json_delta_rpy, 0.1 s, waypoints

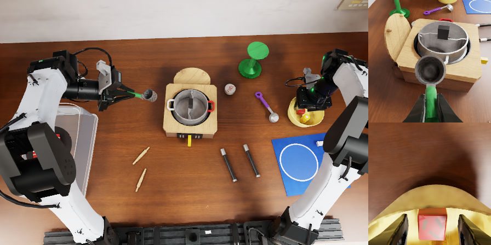R 405 -417 28, 0 1 -100, -12 -99 -1, 46. L 407 173 180, 12 -88 -46, -99 -13 0, 11. Camera 67 26 796, 36 -1 -93, -4 -100 0

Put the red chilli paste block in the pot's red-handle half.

{"right": {"position": {"x": -0.6, "y": 0.8, "z": -0.4}, "rotation": {"roll": 0.4, "pitch": 0.8, "yaw": 0.2}, "grip": 0.24}, "left": {"position": {"x": -0.2, "y": 0.5, "z": 0.3}, "rotation": {"roll": -0.1, "pitch": 0.1, "yaw": 0.0}, "grip": 0.00}}
